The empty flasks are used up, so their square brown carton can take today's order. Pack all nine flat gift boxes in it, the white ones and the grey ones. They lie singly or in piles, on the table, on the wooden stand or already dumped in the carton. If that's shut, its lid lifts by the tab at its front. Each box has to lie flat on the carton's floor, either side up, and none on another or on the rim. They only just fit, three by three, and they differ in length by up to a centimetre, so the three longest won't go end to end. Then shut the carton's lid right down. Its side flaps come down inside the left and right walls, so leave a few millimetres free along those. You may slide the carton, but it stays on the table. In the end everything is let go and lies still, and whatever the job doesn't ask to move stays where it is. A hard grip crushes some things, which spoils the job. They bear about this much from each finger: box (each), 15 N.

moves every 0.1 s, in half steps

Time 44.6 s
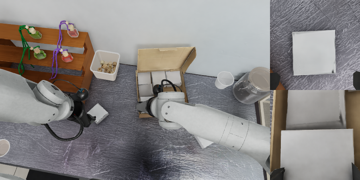C566 R514696316481591536598518507062e594618254 L455680304522595521570500429075e410546274

R500512498500500500514
R500506498500500500506e498510494
R500504498
hold
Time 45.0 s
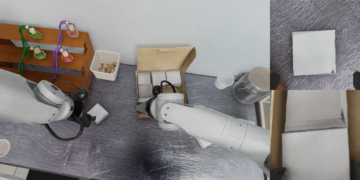C566 R514697316481591536598518507068e594619254 L455680304522595521570500429075e410546274

hold
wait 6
R505478492
R507458483
R524440476500502500500
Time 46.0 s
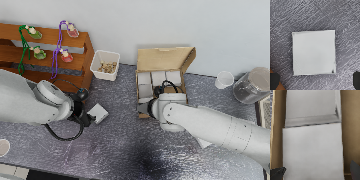C566 R516692313482592535598517506068e597617252 L455680304522595521570500429075e410546274

R542438471500504498500
R577454472500506496500
R597470470500508496500
R613478467498512494507e557472412
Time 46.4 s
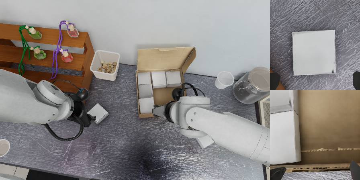C566 R533685307487592536599514500069e607610241 L455680304522595521570500429075e410546274

R613478463498512494507e550468406
R618482461496514496505
R620480462496514496500
R619480464498514494500
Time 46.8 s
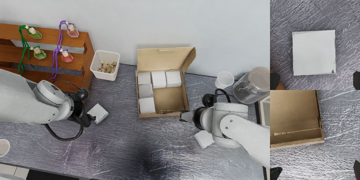C566 R558681300494594535599510490075e615600222 L455680304522595521570500429075e410546274

R617480463498512494500
R619480464497512494500
R621478464497514494500
R623478468498514494500
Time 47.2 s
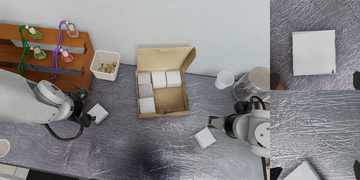C566 R582677292501595532598505482075e618588206 L455680304522595521570500429075e410546274

R625480468498514494500
R615480469497514494500
R603482472497514494500
R572486484498510498500e492464477
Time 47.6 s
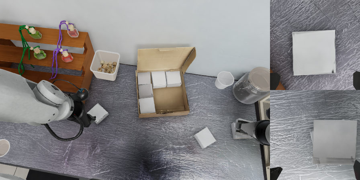C566 R604674286508595530596501473075e616581195 L455680304522595521570500429075e410546274

R549490488500506498500e495468490
R523498492
R506502497
hold
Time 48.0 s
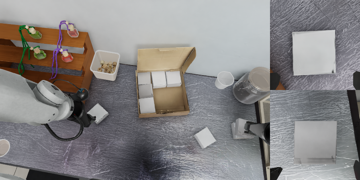C566 R609673285509595529596500471075e616577195 L455680304522595521570500429075e410546274

hold
R501516510502500500500
R503534516506502500500
R502556520506502500500
R504568522506502498500
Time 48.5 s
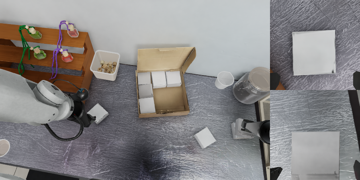C566 R610680289511593534596500470075e617581198 L455680304522595521570500429075e410546274

R503556518
R501540510502500500500
R502520506
R498510498
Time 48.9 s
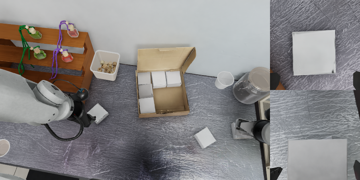C566 R611687292511593536595500470075e618585201 L455680304522595521570500429075e410546274

hold
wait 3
R498514498
R498524498
R498528498
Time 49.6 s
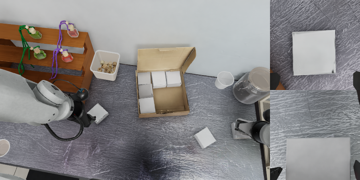C566 R610690292511593536596500470075e618586202 L455680304522595521570500429075e410546274

R500526498
R500516498500500500495
R500506498500502500495
R500500500500500500491
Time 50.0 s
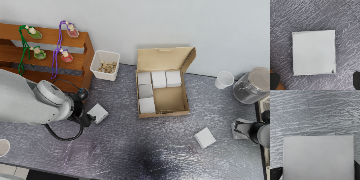C566 R610692292511593536595500470070e618587203 L455680304522595521570500429075e410546274

R500500498500500500491
R498500498500500500491
R498500498500500500491
R500500498500500500491
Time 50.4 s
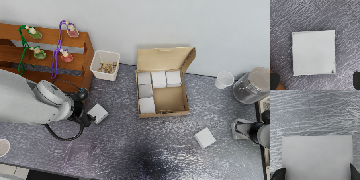C566 R610692292511593536595500470058e618587203 L455680304522595521570500429075e410546274

R500500500500500500491
R500500500500500500491
R500500500500500500493
R500500500500500500494
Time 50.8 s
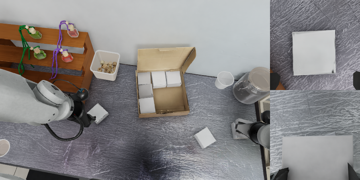C566 R610692291511593536595500470055e618587203 L455680304522595521570500429075e410546274

R500500500500500500495
R500500500500500500506
R498476500
R498454502
R478444518502496500500
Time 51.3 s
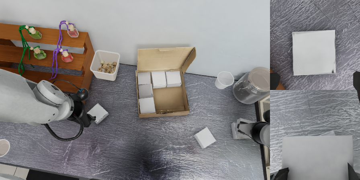C566 R609688291511593535595500470055e618586202 L455680304522595521570500429075e410546274

R454452526502492500500
R419470539502486500500
R393484551502482500500
R377488556502480502500
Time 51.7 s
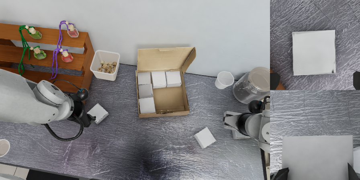C566 R593683298508593536598500479055e618592208 L455680304522595521570500429075e410546274

R377488556502480500500
R375488558502478500500
R373488558502478502500e472588576
R377488558502480502500e462590577
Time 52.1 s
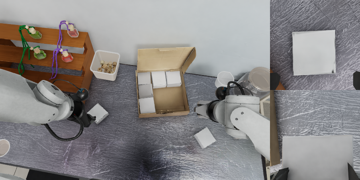C566 R568681309503593537600499494055e614606223 L455680304522595521570500429075e410546274

R377494552502482502500
R390494549502484500500
R400492546500484500500
R429494534500488500500
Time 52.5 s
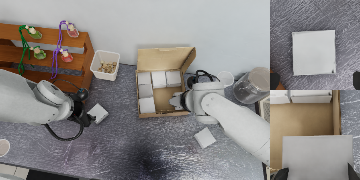C566 R546681317498593537600500505055e605618238 L455680304522595521570500429075e410546274

R454496524502492500500
R483498513
R496498506e499492510
R502498504e503490506
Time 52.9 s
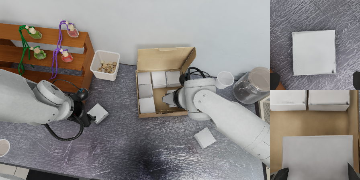C566 R542680319497593537600500508055e602619242 L455680304522595521570500429075e410546274

R502498502
R502498502
R502498502
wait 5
R506512525501502492500 L507516507502500498500
R512524547501504482500 L513532513504498496500
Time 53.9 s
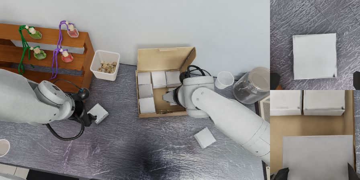C566 R543682323501592538600496506055e600619244 L456681306523595523571500429075e410548276

R510538555500502476500 L519552516504498494500
R509544557500502476500e455502559 L523562516504500494500
R507548539499502486500e471496542 L517554509502500496500
R504546520500500494500 L512540503
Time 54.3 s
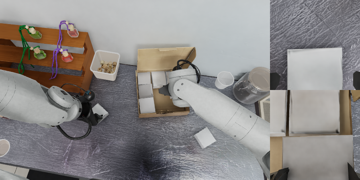C566 R545689332513592538599484505055e593620253 L460690309526593526571500430075e410557282

R501542508 L506520500e495524508
R498540504 L502508498e492512499
R500532506
R500524506
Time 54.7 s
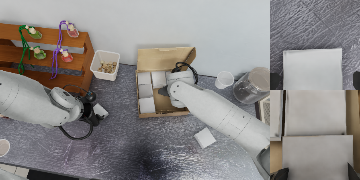C566 R545696335514591538598483505055e591622254 L461693309526593526571500430075e410560283

R498514504498500500514e495494510
R496508500498500500506e497492508
hold
hold
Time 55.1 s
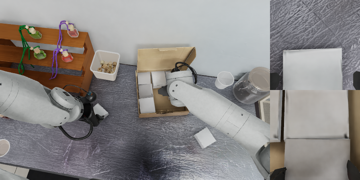C566 R545697335514592538598483505061e591621255 L461693309526593526571500429075e410560283

hold
hold
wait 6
R499478490 L498512500
R497458482 L498524500
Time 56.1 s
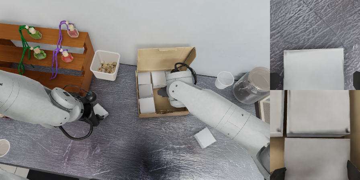C566 R545696333514592537598483505061e592620254 L460694310526593526571500430075e410561284

R510442473 L500528498
R527440462 L502526498
R558458451502502504500 L502514498500500498495
R577476444499504508500 L500504498500500498495
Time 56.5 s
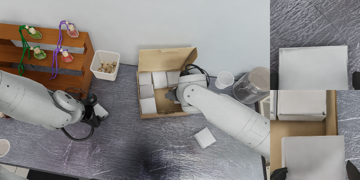C566 R552686325512592537599486504061e601615246 L460698310526593526571500430072e411564286

R598488432498506506509 L500500498500500500491
R600490428498504506509 L500500500500500500491
R604490426496504506505 L502500500500500500491
R607488424496504506500 L502500498500500500491
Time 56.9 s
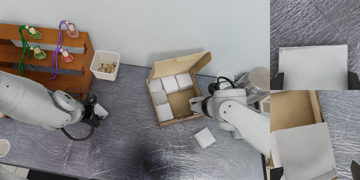C566 R572684310508594535600491501070e614604226 L460698310526593526571500430060e411565286

R606488426498504506500 L500500498500500500491
R609490425498506506500 L500500500500500500491
R607490424496506506500 L500500500500500500495
R605488424496504506500 L500500500500500500495
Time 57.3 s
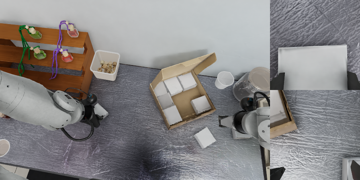C566 R593682296503594533600497498070e618590206 L460698310526593527571500430060e411564285

R596490432496504506500 L500476500500500500495
R590494435496506504500 L500452500500500500506
R562496453 L519426510502494498500
R543498467498502502500 L537412515502486498500e481454462
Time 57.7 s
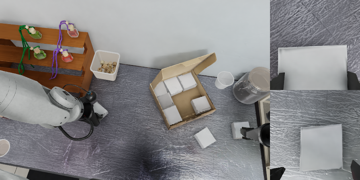C566 R608680285501595531600500496070e616579196 L462689309525593526573499432060e410558283

R519500484 L577434520504476498500e502488496
R513502491e500486502 L606460525504468498500
R500502496e500490506 L626486510500464498500
L632496511498462498500
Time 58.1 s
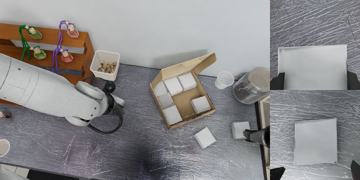C566 R610681284501595531600500496070e616577195 L482681314517593534589501455060e419560288

L636500509498462498500
L638500511500462500500
L638500509498462500500
L640498511498462498500
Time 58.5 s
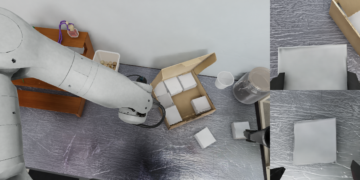C566 R610681284501595531600500496070e616577195 L508680318506593537599501484060e442569298

L628498510500464498500
L616498509500468500500
L582500505500476500500
L558500503500484498500e542538497
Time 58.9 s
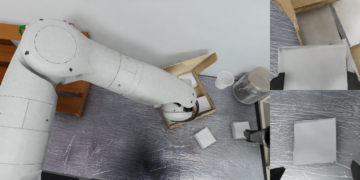C566 R610681284501595531600500496070e616577195 L527679320498593538600500505060e461576299

L524502500500494500500e512528501
L510502499
hold
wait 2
L515498491500514500500
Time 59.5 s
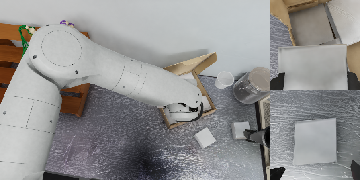C566 R610681284501595531600500496070e616577195 L529680319498593537600500505060e463579299

L528498478500530500500
L543498463500552500500
L549496460500568500500
L543496465500574500500
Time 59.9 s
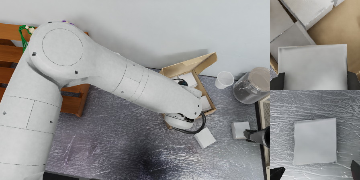C566 R610681284501595531600500496070e616577195 L539680312513593534593500464060e464576298

L534496473502574500500
L523496484502572500500e507442489
L517496489502572500500e509438485
L510492501506568500500
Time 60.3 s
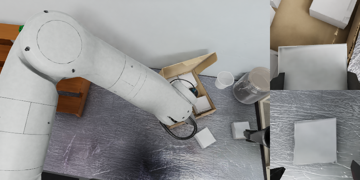C566 R610681284501595531600500496070e616577195 L545680307530593522561499421060e464568296

L506496497502562500500
L504496500502544500500
L501496508502526500500e513474489
L502496504502512500500e515478489
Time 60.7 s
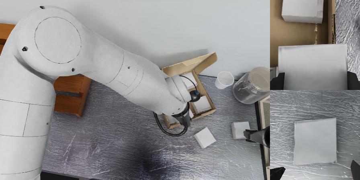C566 R610681284501595531600500496070e616577195 L546680305535593512537498407060e464564296

L499496508
L500498504
hold
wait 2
R499516510502500500500 L517506513496502500500
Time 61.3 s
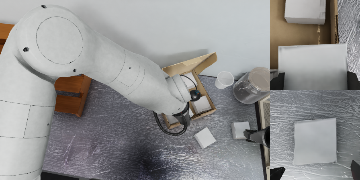C566 R610681284501595531600500496070e616578196 L546679306535593513535499406060e466564295

R501534518504500500500 L532514525492502497500
R500556524506500498500 L543526534490500495500
R500566528508500499500 L548534532488502497500e549538494
R498556520 L532540521492502499500e547530492
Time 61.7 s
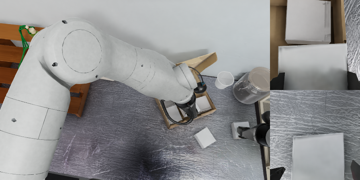C566 R609691290501593536600500497070e617584200 L555684313538592506533492406060e472569295

R503540512502502500500 L515542511498500500500
R503518508 L504544498
R502508500 L500542496
R502504498 L500538494e525516492
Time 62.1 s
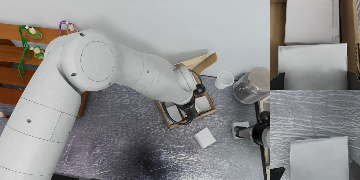C566 R609694291501593537600500496070e618586202 L556691313538592506534492406060e476575294

R502504498 L500534494e527512490
R502504498 L500526498
L500520498
L500514496498500500514
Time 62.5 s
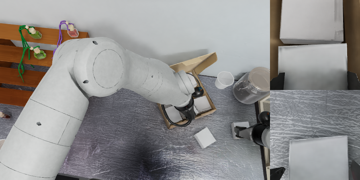C566 R610694291501593537600500496070e618586202 L556696313538592505534492406062e479577293

L500506498498500500506
hold
hold
hold
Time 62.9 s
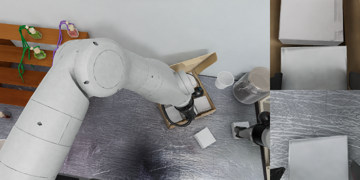C566 R610694291501593537600500496070e618587202 L556696313538592505534491406066e479577293

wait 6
R500500500500500500507 L494482498502498500500
R500500500500500500507 L490464497504498500500
L471466506508490499500
L451480512510484497500
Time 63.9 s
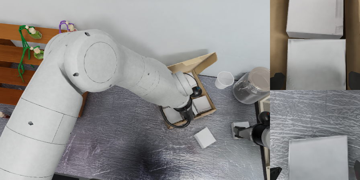C566 R610694291501593537600500496076e618587202 L552692313538592510538495408066e476572294

L427494508510480497506
L419498511512476497506e465466505
L439508507508484499500e486478499
L463514505504492500500
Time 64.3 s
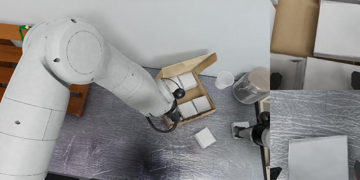C566 R610694291501593537600500496076e618587202 L539693314538590521549500413071e470568295

L486508505
L494504500
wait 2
L500504500
L500508500
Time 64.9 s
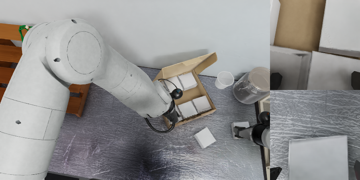C566 R610694291501593537600500496076e618587202 L538694315538590522550500414071e470568295

L500510500
L502508500e521498494
L502508500e523496492
L500500500500500500500
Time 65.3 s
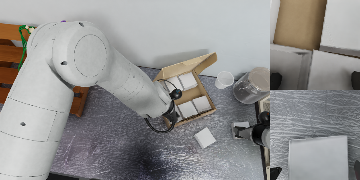C566 R610694291501593537600500496076e618587202 L538695315538590522551499414071e472568294

L500500500
L498498500
L498496500
hold
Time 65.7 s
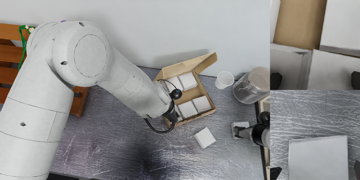C566 R610694291501593537600500496076e618587202 L538695315538590522551499414071e472568294

hold
hold
L500498500502502500500
L500502500504502502500
L500506502
